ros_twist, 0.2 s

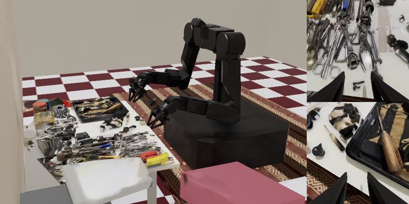R 422 -189 79, 61 36 -70, 50 -86 0, 34. L 431 174 64, 77 8 -63, 9 -100 -2, 43. Camera 994 1746 803, -32 -88 -34, -94 34 0

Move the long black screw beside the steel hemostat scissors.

right_twist: {linear: {x: 0.000, y: 0.000, z: 0.000}, angular: {x: 0.00, y: 0.00, z: 0.00}}
right_gripper: {position: 0.034}
left_twist: {linear: {x: 0.000, y: -0.008, z: -0.017}, angular: {x: -0.05, y: -0.03, z: 0.48}}
left_gripper: {position: 0.045}
